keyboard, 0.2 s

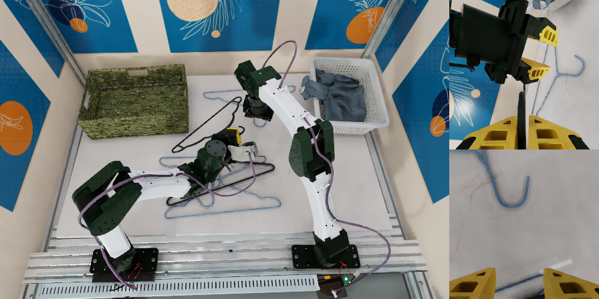R 115 841 619, 14 96 23, 95 -7 -31, 33. L 28 781 511, 45 21 86, 28 89 -36, 4. Camera 971, -1 87 50, 100 1 0

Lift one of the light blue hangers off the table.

R> d6 f11 w11 e4 j1 x1 L> a14 r18 w6 k3 l3 x4
